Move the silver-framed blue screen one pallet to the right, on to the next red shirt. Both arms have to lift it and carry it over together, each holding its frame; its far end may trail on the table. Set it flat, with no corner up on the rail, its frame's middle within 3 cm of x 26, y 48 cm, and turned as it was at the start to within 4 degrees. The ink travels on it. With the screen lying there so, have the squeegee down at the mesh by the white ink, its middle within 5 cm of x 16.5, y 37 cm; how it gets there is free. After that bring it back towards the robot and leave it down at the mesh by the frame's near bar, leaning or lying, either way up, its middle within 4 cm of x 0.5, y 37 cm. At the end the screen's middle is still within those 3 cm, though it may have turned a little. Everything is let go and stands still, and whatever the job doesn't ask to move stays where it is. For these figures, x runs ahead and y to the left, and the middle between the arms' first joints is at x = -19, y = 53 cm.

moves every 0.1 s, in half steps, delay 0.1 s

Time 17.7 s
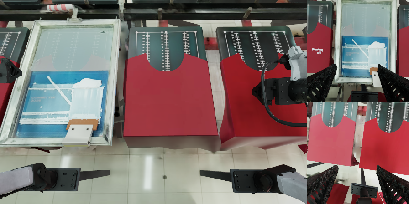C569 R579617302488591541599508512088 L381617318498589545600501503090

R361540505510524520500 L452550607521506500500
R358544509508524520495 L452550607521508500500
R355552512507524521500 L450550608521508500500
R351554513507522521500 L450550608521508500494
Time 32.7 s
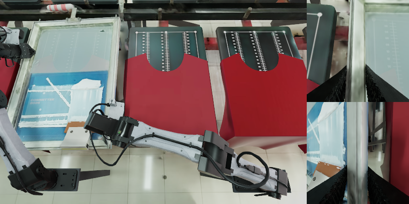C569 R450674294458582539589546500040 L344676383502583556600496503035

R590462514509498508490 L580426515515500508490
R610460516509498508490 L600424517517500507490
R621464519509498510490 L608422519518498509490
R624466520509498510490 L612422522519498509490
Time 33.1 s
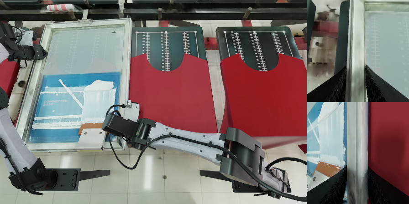C569 R467672292459583538590544500040 L361676381504584554600494502035

R622472521510498512490 L610420522520498511490
R622474521510498512490 L607420521520498511490
R622476521510498513490 L608418523521498512490
R621478519510498513490 L610420524521500512490
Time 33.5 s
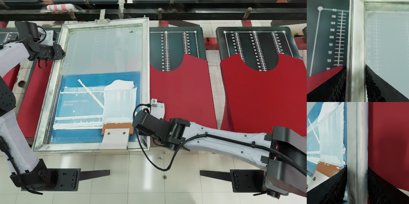C569 R491669291460584537590544499040 L385676380504585553600494502035

R621478519512500513490 L609418527523500512490
R621480519514500512490 L609418527524500511490
R620484517512500513490 L609424527523500512490
R620486515512500513490 L609426527523500512490
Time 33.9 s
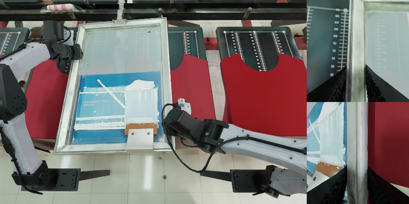C569 R514668291459583537590544499040 L408675379504585552600494503035

R620488515512500511490 L610426531524500511490
R617490514512500511490 L611426533523500512490
R617494512512500511490 L612428538523500512490
R619496513512500511490 L617434541523502512490
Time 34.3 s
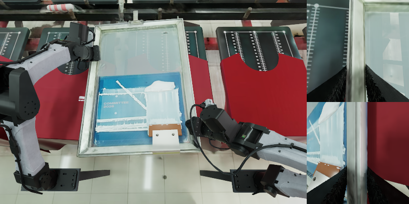C569 R537667290458583537589545500039 L429673377502585553600495503035

R618502509509502510490 L617456541520502511490
R616510502504500507490 L614484536515502508490
R593516496500500508490 L594502532509502510490
R575516493499500509490 L573506527507500510490
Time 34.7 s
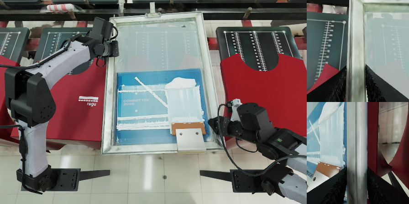C569 R559666291457580541589546502039 L451666378502581558600495503035

R545524496499500511490 L545508530510500512490
R528528502502500512490 L523508533512500511490
R507540508504500511490 L503520537514500510490
R495548512505500511490 L493528544514500510490
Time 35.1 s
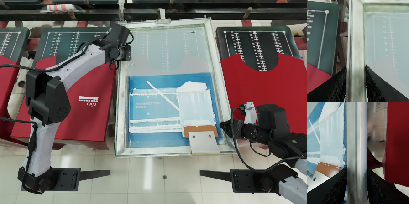C569 R569669289457581539589546501039 L461672376502583556600496502035

R488544516507500510490 L486526548516500510490
R488538521509502510490 L484522551518500509490
R489532518507502510490 L484520551517500507490
R488532516505502509490 L485528547515500508490
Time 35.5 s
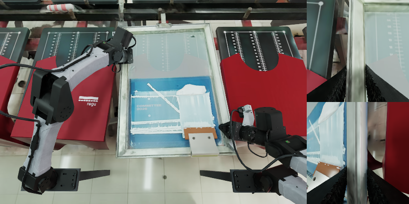C569 R570675289456581538588548500039 L462677376501584555600498502035

R489530512503502510490 L484532543513500508490
R488530508503502510490 L483536539511502509490
R489522512501502510490 L487528540511502509490
R491514518500502508490 L488520542511502507490
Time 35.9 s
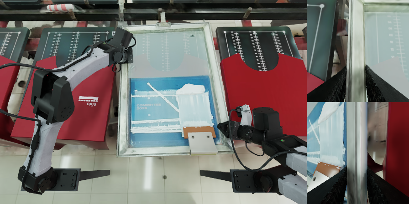C569 R570678290455580539587549501039 L462677377500583556600498503035

R493506523500502508490 L488512543509502508490
R492500528500502508490 L491504545508502506490
R491498526500502506490 L491506545508502506490
R490498522502502506490 L490506541510502505490
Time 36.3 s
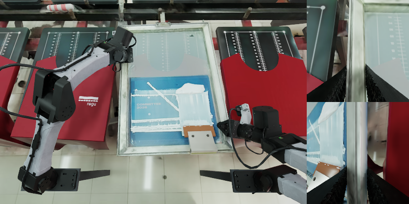C569 R570679291454580539587550501039 L462677378499582557600499503035

R488500516502504506490 L490506536510502505490
R490500514502504506490 L490506535510504505490
R490500514502504506490 L490506535510504505490
R490500514502504506490 L490506535510504505490
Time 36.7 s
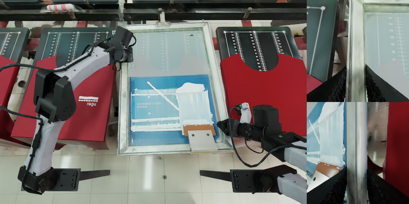C569 R570679292454580539587550502039 L462677379499582557600499503035

R490500514502504506490 L492506534510504505490
R491498511502504506490 L492506530508502506490
R494496508502504506490 L491506524506502505490
R496494508 L488506516506502505490
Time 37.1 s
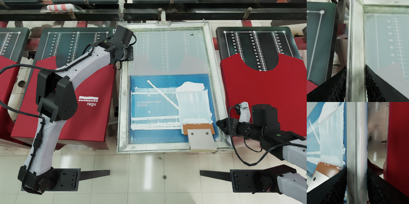C569 R570680293454580539587550501039 L462677381499581558600499502035

R495494506 L487506510
R495494504 L487508504
R494494502 L487508500
R494494502 L489508497
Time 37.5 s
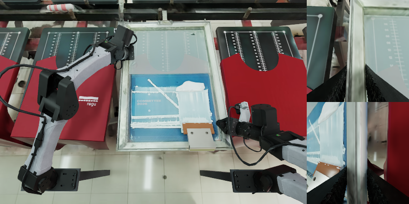C569 R570680294454579540587550500039 L463677383500580561600499501035

R494494502 L486508496497498505490
R494494502 L486508494495498506490
R494494502 L486508494495498506490
R494496502 L486508494495498506490
R494496502 L487508493495498506490
R494496502 L487508493495498506490
R494496502 L487506493495498506490
R498496501 L493496498495498506490
R500498500 L500486500497498505490
R500498500501498502515 L500484500497498505528
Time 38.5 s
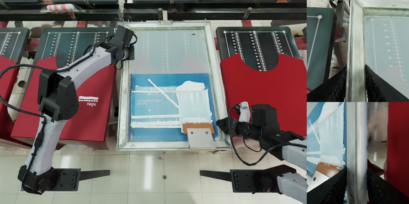C569 R570680294454579540586550499039 L464677383501579561600499500035

R500500500501498502515 L500486500497498503528
R501500502501498502514 L500486500498496501524
R500512481494494500500 L508508487490492488500
R500524466489492497500 L511528476484490482500
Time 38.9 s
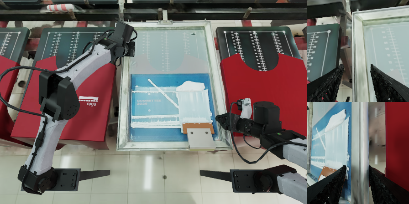C569 R570676299454576546585552500052 L462671387495575566599510496061

R499524465487490498500 L517530474483488478500
R504512459487492498505 L518516476485488478506
R507500456487492498505 L519498481488488476506
R514482452487492498506 L521484485490488476511
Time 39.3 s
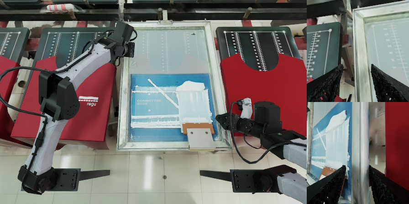C569 R570675298453575546585552500055 L461671385493577563599512495065

R517472448486492496500 L519474488492488475508
R518458444484492497500 L519458486493488477515
R516450438482492495500 L518448484491488478511
R507466429484480482500 L515444462488488474510
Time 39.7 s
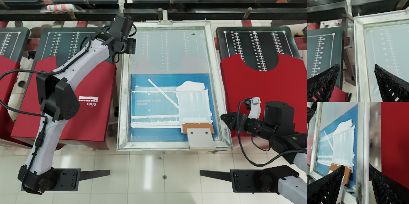C569 R572666297453573550585552503060 L461664386494577564599511495082

R498486421488468468500 L514454439483488474505
R492502413493456452500 L510476396473490473500
R489506411500450439500 L511452375474490470500
R495498418508448432500 L516418369480488464500
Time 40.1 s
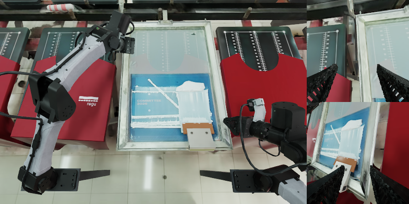C569 R569657290453576545588543518060 L458660378494582557599511495089

R504494425513452427500 L525400371486488460500
R514494431518454423500 L530408367483488459500
R520494437520456423500 L528430361478488463500
R525496444524458421500 L522448357472488465500
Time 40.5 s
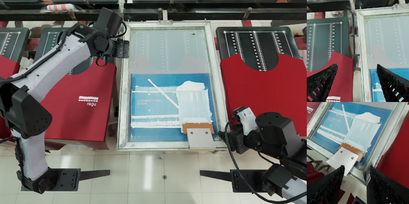C569 R562652279461582541585516550060 L457646362500585553600504495089

R527496452528460420500 L517454354471486467500
R522500456531460419500 L516456357471486467500
R520508462533460418500 L515454361472486469500
R508514466536462420500 L514464385475486472505
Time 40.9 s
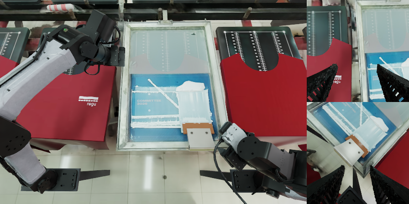C569 R557648270469585543570489571060 L457639347505588547600498494089

R496516468539462423500 L514476403476486476505
R484522469542460426500 L514494431479484479500
R479524473545458429500 L514504445481484481500
R482520483543460436500 L515506455484486482500
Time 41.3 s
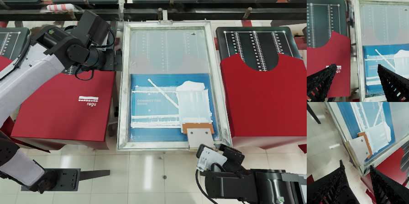C569 R547653260487586550535457583060 L457633336509590542600493494093

R484512488541462443500 L515502460486486481500
R495506497535470451500 L515498462488486481500
R507500502531474457500 L515498462488486481500
R521496512525482465500 L515496468489486485500
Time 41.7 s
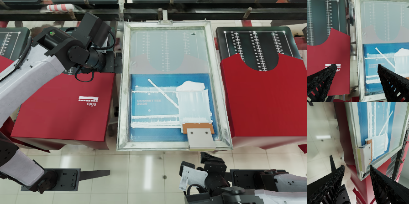C569 R539657254492581558512443581060 L457634334510591540599491495093

R530492516522488470500 L512494479491488486500
R534492516521492473500 L505498490495488491500
R534492516519492473500 L501500497496490495500
R536494516519492473500 L498500501499492498500
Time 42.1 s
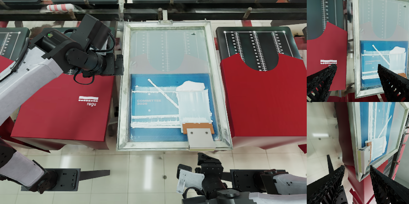C569 R538657254492580560508441580060 L459633331514592537599486498093

R536494516516494472500
R534496515515494474500
R531496511511496480500
R525494507508498485500
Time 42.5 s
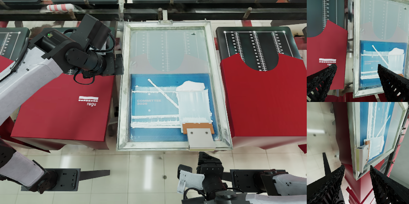C569 R540657255496577564502436577060 L459633330514592536599484502093

R518496505505500490500
R513500502502500493500
R506502500
hold
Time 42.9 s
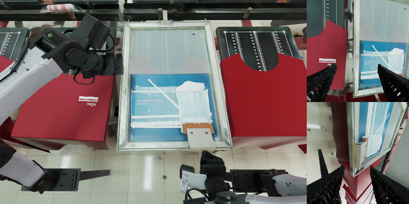C569 R542656256499575566498434575060 L459633330514592536599484502093

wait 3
R502514508
R507526517499502503500
R513548534497504503500
R514566546497506505500
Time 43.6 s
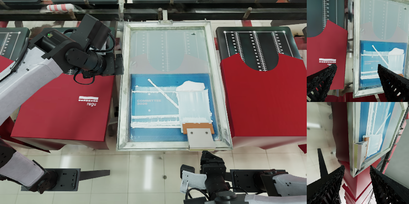C569 R543658257500575566496434575060 L459633330514592536599484502093

R503564551497504509500
R487556546495500512500
R478542536496498514500
R475534529498498513500
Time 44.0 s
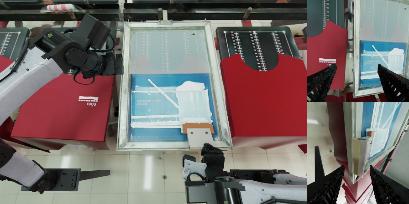C569 R548666263505575566496434575060 L459633330514592536599484502093

R480526517499498511500
R487520510499498509500
R492514507499500509500
R494510506498502507500
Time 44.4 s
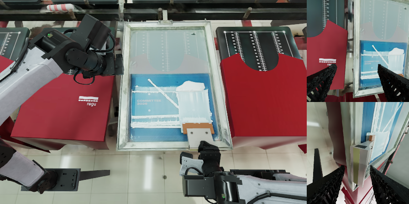C569 R545669266502575566497434575060 L459633330514592536599484502093

R495508506498502507500
R498508507498502507500
R499508504
R499506503
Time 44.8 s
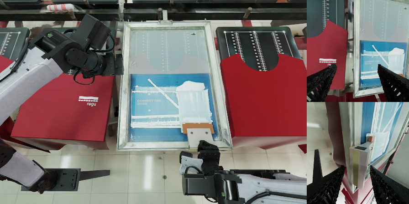C569 R545670267501575566498434575060 L459633330514592536599484502093

R496500499
R495498497
hold
hold
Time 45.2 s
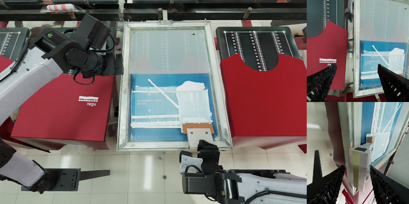C569 R545671267500575566499434575060 L459633330514592537599485502093

R501500497498500501460
R499498498498500501460
R501502496496500501460
R502510493496500499462
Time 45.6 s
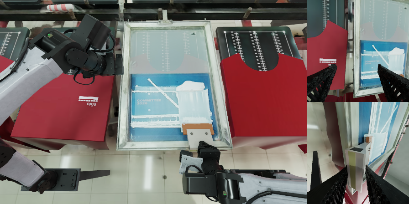C569 R544669268499574567499433574040 L459633330514592537599485502093

R502510493496502499462
R502508493496502499462
R502498493
R503486495
R503478495
R503468495
R501468496
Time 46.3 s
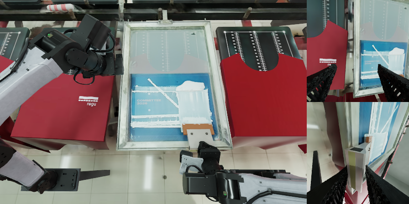C569 R545669268499575567499433575040 L459633330514592537599485502093

R499474498
R498476501
R499476503
R499476503
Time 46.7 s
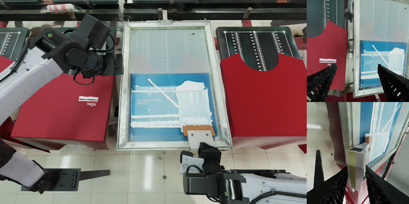C569 R545669267499576565499435576040 L459633330514592537599485502093

R499476503
R499478504
R498480507506500500490
R497484509507500502490
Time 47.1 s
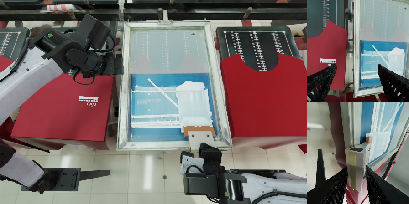C569 R545668266501578563499437578040 L459633330514592537599485502093

R493486511508500504490
R492488509508498504490
R492490509508498504490
R492490509507498502490
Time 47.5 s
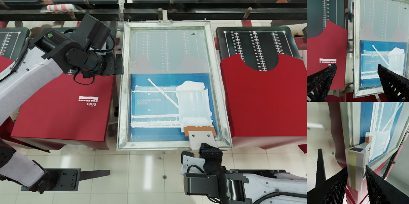C569 R546667266501578563499437578040 L459633330514592537599485502093

R494492508507500502490
R494494506
R495498506
hold
